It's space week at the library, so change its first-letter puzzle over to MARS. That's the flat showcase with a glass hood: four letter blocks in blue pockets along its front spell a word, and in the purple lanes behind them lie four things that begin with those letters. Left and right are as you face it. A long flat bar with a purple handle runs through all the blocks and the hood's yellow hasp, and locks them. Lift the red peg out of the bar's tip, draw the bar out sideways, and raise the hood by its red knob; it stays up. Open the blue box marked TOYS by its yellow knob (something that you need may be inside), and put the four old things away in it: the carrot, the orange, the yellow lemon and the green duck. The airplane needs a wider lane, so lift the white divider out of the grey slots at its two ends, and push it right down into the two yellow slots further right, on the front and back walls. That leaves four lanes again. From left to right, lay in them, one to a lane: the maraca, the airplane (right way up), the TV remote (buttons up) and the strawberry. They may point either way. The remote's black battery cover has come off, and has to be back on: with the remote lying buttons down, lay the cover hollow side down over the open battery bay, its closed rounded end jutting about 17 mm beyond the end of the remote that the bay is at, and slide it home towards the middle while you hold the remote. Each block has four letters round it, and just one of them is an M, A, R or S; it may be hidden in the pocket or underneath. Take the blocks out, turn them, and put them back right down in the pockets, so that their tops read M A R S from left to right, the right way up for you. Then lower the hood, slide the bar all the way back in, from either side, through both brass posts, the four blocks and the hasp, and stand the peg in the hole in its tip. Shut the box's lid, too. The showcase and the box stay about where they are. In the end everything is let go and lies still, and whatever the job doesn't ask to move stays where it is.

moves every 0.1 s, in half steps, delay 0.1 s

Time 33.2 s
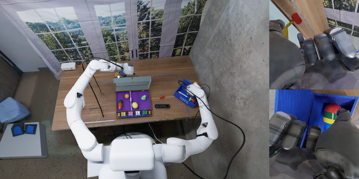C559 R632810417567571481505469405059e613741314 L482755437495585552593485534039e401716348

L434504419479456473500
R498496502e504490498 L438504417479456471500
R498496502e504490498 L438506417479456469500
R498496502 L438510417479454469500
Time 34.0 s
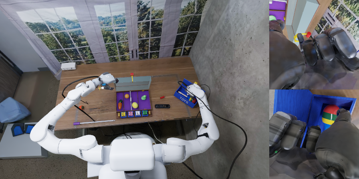C559 R632810416567572481505470405059e613740313 L457754410507596529546471584039e370718303

L428518409476446465500e513646354
L405522390470432457500e528688325
L370544374464418448500e546700282
L328570366460404446500e564686245
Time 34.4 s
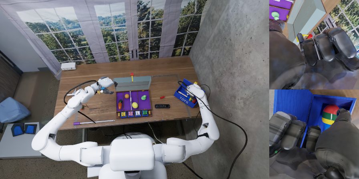C559 R632810416567572481505470405059e613740313 L458755402515596524533473590039e371730291

L310616367458404448500e580654227
L314652369458410454500e594612234
L347666381462426464500e592564272
L402654403469448473500e579526337
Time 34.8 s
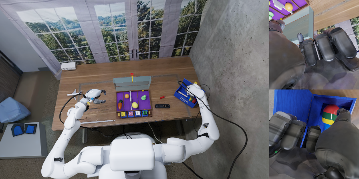C559 R632810416567572481505470405059e613740313 L435770386531593519485485598039e381753262

L465604440483474481500
L490566465489486485500
L501538482492494490500
L504518492496498494500
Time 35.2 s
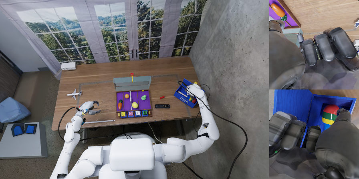C559 R632810416567572481505470405059e613740313 L425788376538591516465498594039e391756241

L508506496
L508506498
L508506498
L508504498
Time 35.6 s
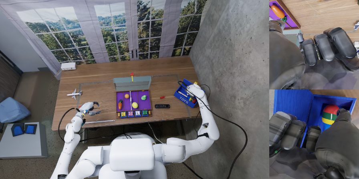C559 R632810416567572481505470405059e613740313 L425789375538591516465499594039e392756241

L504502500
hold
hold
hold
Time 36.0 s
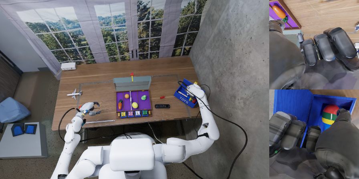C559 R632810416567572481505470405059e613740313 L426790375540591515465500593039e392756241

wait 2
R514512503
R530524503
R534534500498502498508
R522538499498502498508
R510540498498500500506
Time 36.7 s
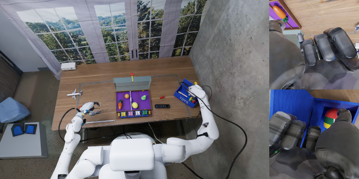C559 R637814417568571481505470405062e613740313 L426790375540591515465500594039e392756241

R506538498
R504532498
R502530498
R504528498
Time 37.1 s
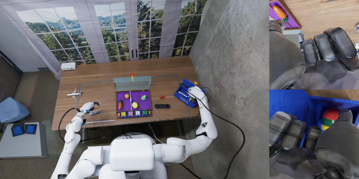C559 R638821418568571481505470405066e612742314 L426790375540591515465500594039e392756241

R504526496
R502526496
R502526498
R502520496500500500460
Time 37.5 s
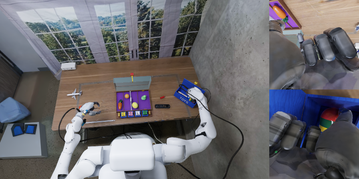C559 R639825417568571481505470405066e611743315 L426790375540591515465500594039e392756241

R498510498500500502460
R498506496500500502460
R498506496498500500460
R498506496498500500460
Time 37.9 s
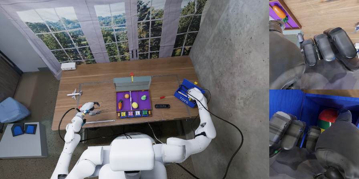C559 R639826418568571481505470405062e611743315 L426790375540591515465500594039e392756241

R498506496
R498506496
R498504496
R498504498
R498504498
R498504498
R498504498
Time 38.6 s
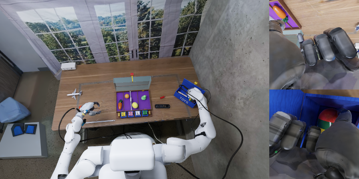C559 R639826418568571481505470405062e611743315 L426790375540591515465500594039e392756241

R498504498
R498504498
R498504498
R498504498
R498504498
R498504498
R498490494
R498474492
R498448494
R502426500
R502414502
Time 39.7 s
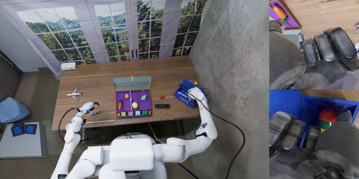C559 R638821415567571480505468405062e612741313 L426790375540591515465500594039e392756241

R502412500
R502414500
R502420500
R504450504
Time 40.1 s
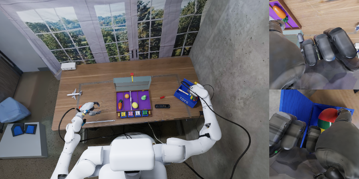C559 R637807414567571480505468405062e615737311 L426790375540591515465500594039e392756241

R506474506
R504488504
R504488504
R504488504
R504488504
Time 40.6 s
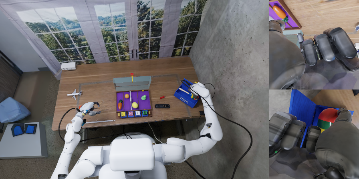C559 R637803414567571480505469405062e616735311 L426790375540591515465500594039e392756241

R502492504
R502494504
R502496502
hold
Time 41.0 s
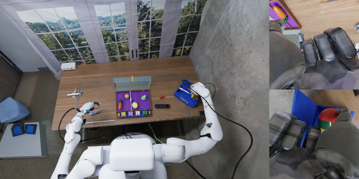C559 R637802414568571481505469405062e616735311 L426790375540591515465500594039e392756241

hold
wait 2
R481500513500496500490
R463500524500490500490
R428504547500480502490
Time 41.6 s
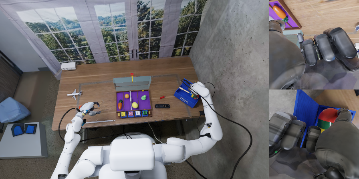C559 R636801416568571482506469405062e615735313 L426790375540591515465500594039e392756241

R407504562500474502490
R388502575502470502490
R382498581502470502490
R378500583500470502490
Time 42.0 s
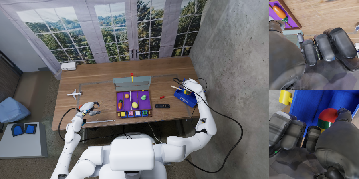C559 R619802427571570494523469408062e609738322 L426790375540591515465500594039e392756241

R378502583500468502490
R382518579502470502490
R388534575500472502490
R405564558498476502490
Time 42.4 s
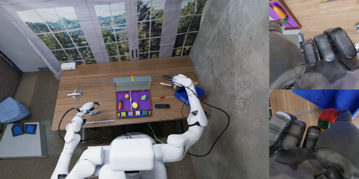C559 R597805443570570509542470414062e599739335 L426790375540591515465500594039e392756241

R420580548498480502490
R445582532498486502490
R457572520498490502490
R478558509
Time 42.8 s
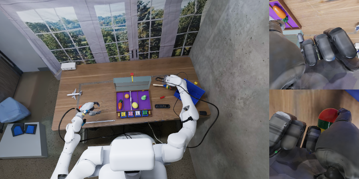C559 R584819452568571518553470420062e589740343 L426790375540591515465500594039e392756241

R488550499
R496530498
R496516496
R496506498
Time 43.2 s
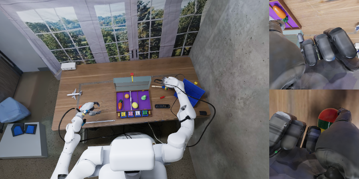C559 R583826453568571519553470421062e585741344 L426790375540591515465500594039e392756241

R494504498
R494504498
R496502498
hold
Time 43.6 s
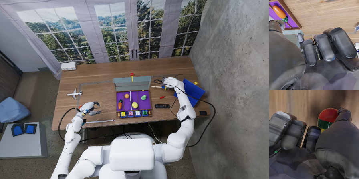C559 R582827453568571519553470421062e585741344 L426790375540591515465500594039e392756241

hold
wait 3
R500500500500500500515
R500500500500500500515
R500500500500500500512
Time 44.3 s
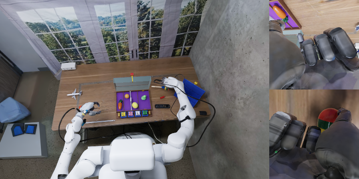C559 R582827453567571519554470421065e585741344 L426790375540591515465500594039e392756241

hold
hold
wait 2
R500476500
R500450500
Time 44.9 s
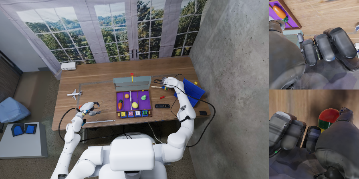C559 R582826453567571518554470421071e586741344 L426790375540591515465500594039e392756241

R495426486502498500494
R489414471504496502494
R478408445506492504487
R475404425506490504489
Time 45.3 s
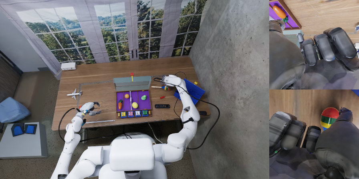C559 R578812448566573520556471422064e592741340 L426790375540591515465500594039e392756241

R454414416508484504489
R438426415508480506492
R411456422510474510500
R399476431512472511500
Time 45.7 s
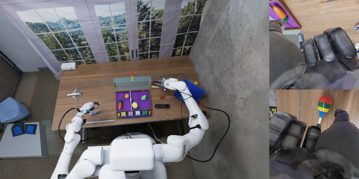C559 R565796432558575532567478429048e603743328 L426790375540591515465500594039e392756241

R385496431509472512500
R379502432509470512500
R379506434509470512500e507518470
R379504436509470514500e503518476
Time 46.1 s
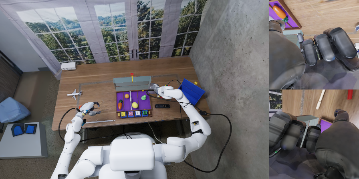C559 R542793419543577548582490443048e606747320 L426790375540591515465500594039e392756241

R379506436509470514500
R377506434509470514500
R371504432507468514500
R369504434507468514500
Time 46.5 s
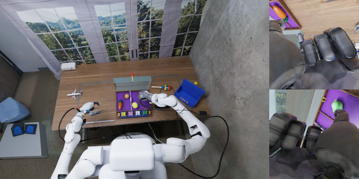C559 R514794405521576562593504464048e604753316 L426790375540591515465500594040e392756241

R369508440509470514500
R368514442509470514500
R380536461505472514500
R393554479503476512500
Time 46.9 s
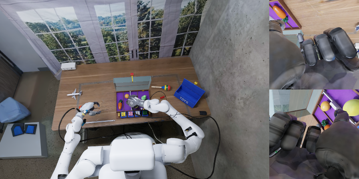C559 R492796396502572569598513483048e598759316 L426790375540591515465500594040e392756241

R417580510504484508500
R429594527502486508500
R451584528500490504500
R465564522500494502500
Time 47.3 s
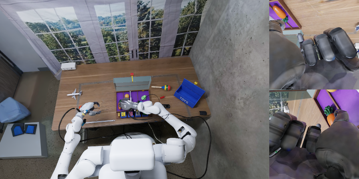C559 R475813399489570571598520496048e589766318 L426790375540591515465500594040e392756241

R479530515
R494510506
R498498504
R500498504
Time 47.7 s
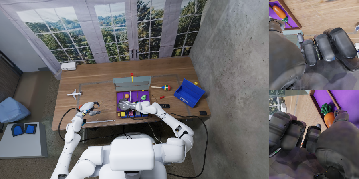C559 R472817400487569571598520498048e585767320 L426790375540591515465500594040e392756241

R500498504
R500498504
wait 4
R480516507500498500500
R459530514
R457538510498496502500
R464540508
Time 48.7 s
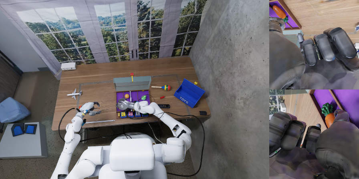C559 R467820403487569571598520499048e582768321 L426790375540591515465500594040e392756241

R484540505
R492536500
R498522498500500500460
R500512496498500498460
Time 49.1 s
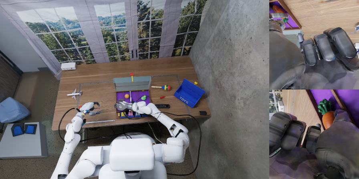C559 R464827404486569571598521499028e577769323 L426790375540591515465500594040e392756241

R498504496498500500474
R500500498500500500474
R500502498500500500474
hold
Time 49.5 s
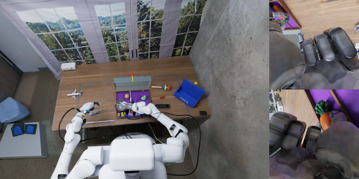C559 R464828404486569571598521499028e578769323 L426790375540591515465500594040e392756241

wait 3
R500476498
R502452498
R516434507500502500490
R531430513500508500490
R567434517500516496490
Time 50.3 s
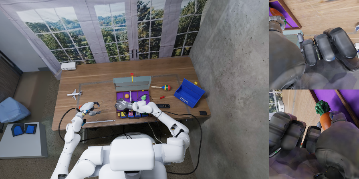C559 R466820402487571569598520498028e580768323 L426790375540591515465500594040e392756241

R595440514498522496490
R617442515496526494490
R627442516494528492490
R635448518494530492490
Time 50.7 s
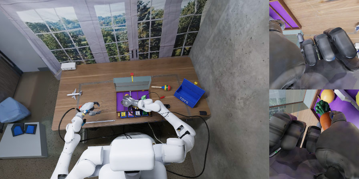C559 R484809404500574568597516482028e590765319 L426790375540591515465500594040e392756241

R639458518496532492490
R641476516494532492490
R641486514494532492490e562456463
R645492517494532490490e558452463
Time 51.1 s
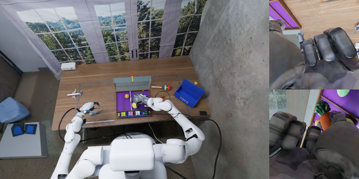C559 R511802407518577562591510460028e601758312 L426790375540591515465500594040e392756241

R645496515492532490490
R643498515492532492490
R645498515492534492490
R649500515492534490490
